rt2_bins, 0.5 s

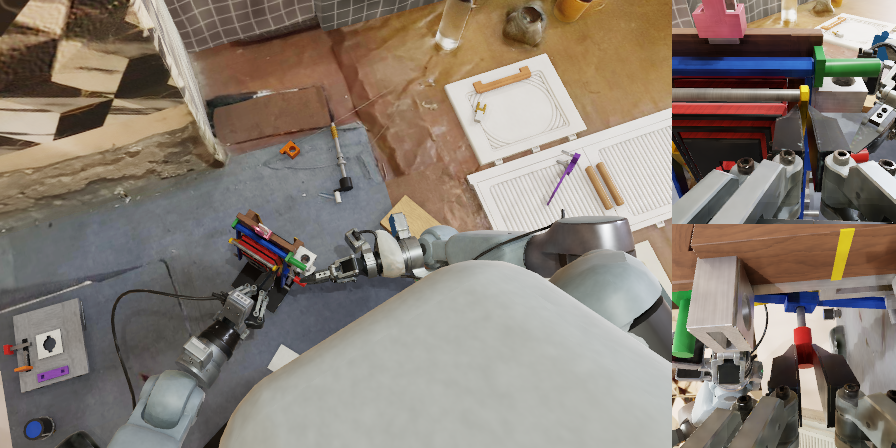R 294 -26 161, 29 96 2, -2 3 -100, 11. L 331 15 220, 42 -86 -30, -90 -44 0, 5. Camera 98 18 1202, 25 -15 -96, -52 -85 0

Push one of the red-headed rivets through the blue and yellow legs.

0 130 128 128 128 128 128 255 128 128 128 128 128 128 255
